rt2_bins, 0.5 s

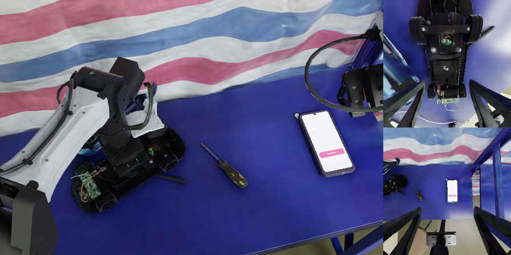R 273 -357 308, 48 0 -88, -1 -100 0, 98. L 370 71 77, -1 1 -100, -93 -38 0, 82. Camera -22 10 833, 49 -11 -86, -23 -97 0

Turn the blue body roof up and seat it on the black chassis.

0 143 148 119 134 120 153 246 132 140 173 109 133 148 85
